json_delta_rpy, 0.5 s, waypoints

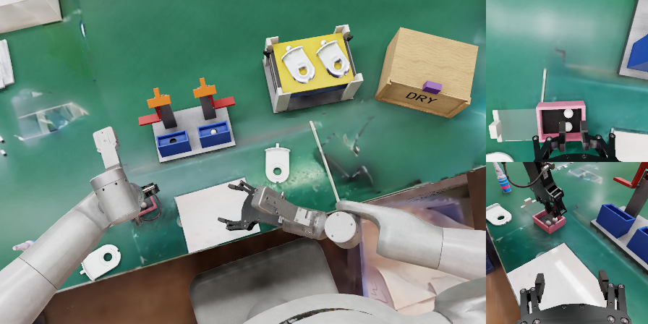R 309 19 84, 54 75 -40, 81 -58 0, 70. L 400 208 50, 18 2 -98, 11 -99 0, 19. Camera 173 37 1036, 22 -8 -97, -33 -94 0

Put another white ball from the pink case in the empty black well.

{"right": {"rotation": {"roll": 0.0, "pitch": 0.1, "yaw": -0.1}, "grip": 1.00}, "left": {"position": {"x": 4.2, "y": 5.8, "z": -33.0}, "rotation": {"roll": 0.1, "pitch": 0.6, "yaw": 0.1}}}
